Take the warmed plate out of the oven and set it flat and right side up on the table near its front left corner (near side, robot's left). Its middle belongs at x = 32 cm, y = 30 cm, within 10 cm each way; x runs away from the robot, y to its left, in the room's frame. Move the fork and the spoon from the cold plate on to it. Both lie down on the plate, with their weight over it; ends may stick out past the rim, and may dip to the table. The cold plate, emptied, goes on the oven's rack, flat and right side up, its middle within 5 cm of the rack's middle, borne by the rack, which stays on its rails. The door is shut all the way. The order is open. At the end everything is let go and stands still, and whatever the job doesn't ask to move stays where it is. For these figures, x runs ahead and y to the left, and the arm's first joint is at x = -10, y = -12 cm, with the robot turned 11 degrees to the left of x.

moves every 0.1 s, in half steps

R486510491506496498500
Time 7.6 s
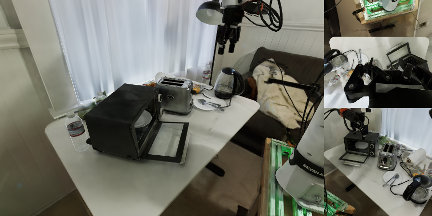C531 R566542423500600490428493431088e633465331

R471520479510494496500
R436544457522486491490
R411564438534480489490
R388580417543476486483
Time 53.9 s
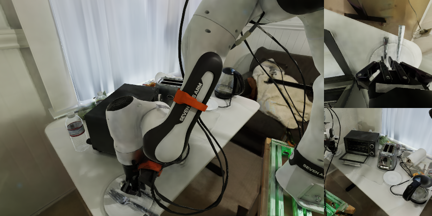C531 R481637330509600496455500411023e560492349

R476516497502504506500
R480514497500504506500
R486512497
R492506498
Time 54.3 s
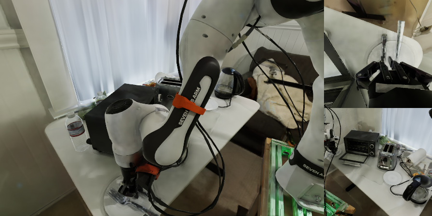C531 R479639330506600496453500412023e558493350

R496502500
hold
R500496502
R502496500
R502496500
R504496500
R504496500
R504496500
R504496500
R504496500
R504496500
R504496500
R504496500
R504496500
R504496500
R504498500
R504498500
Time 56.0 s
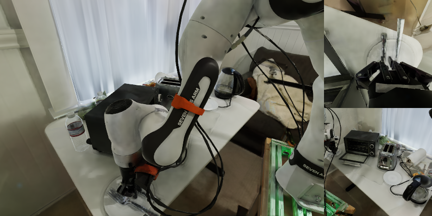C531 R478639330506600496453499412023e558493350

R506500500
R504500500
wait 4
R500482500
R500464500
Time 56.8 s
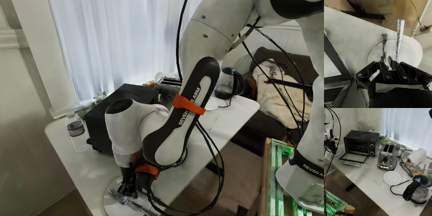C531 R478638330506600496453499412023e559492349

R506422506502500498500
R516384509
R552372538508500492500
R585372565515500487500
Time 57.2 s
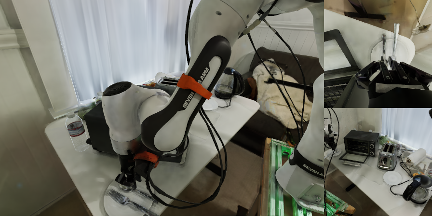C531 R479625333506600500452502412022e566485348

R618406593521500485500
R639436608525500483500
R645462620527498483500
R645474628529498483500
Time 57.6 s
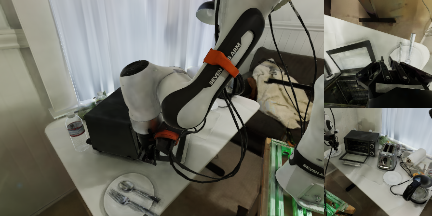C531 R497615348513598512452517414023e580475346

R637480630531498483500
R630482633533498483500
R620488637533498485500
R614492639533498485500
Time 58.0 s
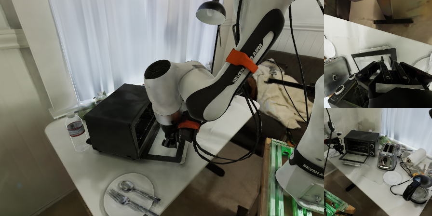C531 R516614368521594528456534417023e588471346

R606500644533496487500
R600504646533496487500
R594510648533494487500
R588514648533494485500
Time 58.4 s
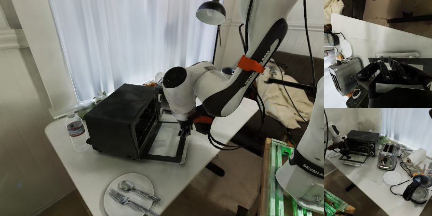C531 R532616390526586543462551423022e592470349

R582518651533494485504
R578522653533494485500
R576530655533492485505
R575534657533492485500
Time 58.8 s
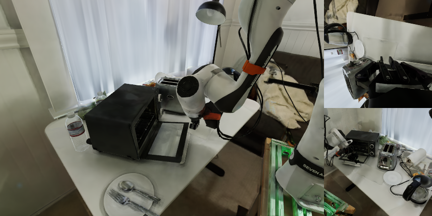C531 R546618413529576558469565431027e591471354

R573540659531490485500
R571544661531490485500
R565550663532486489500
R557556668532482491500
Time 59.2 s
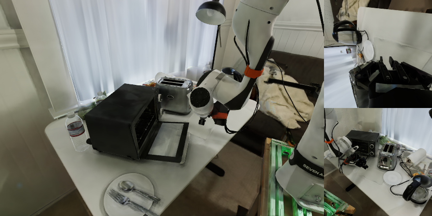C531 R560623434529565570477576439028e586476362

R549564664530478493500
R543570658528476493500
R525566631522478495500
R512558606518482497500
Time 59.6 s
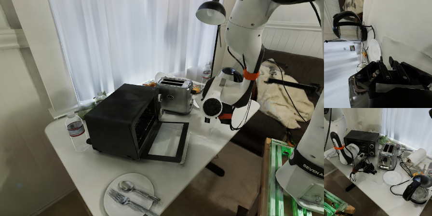C531 R569630452522556580486583446028e581483371

R497542572512488498500
R486526551510492500500
R482514537508494500500
R483508531506496500500
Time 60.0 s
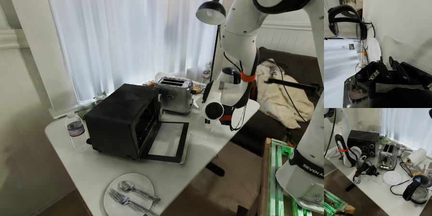C531 R570634457520554582487584447028e578487375

R485506529506496500500
R487506527506498500500
R491506522
R495508516
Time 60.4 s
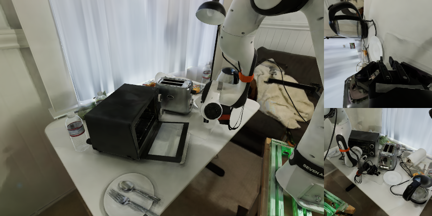C531 R568634459519552583488585449028e577488376

R498506508
R500504502
hold
hold
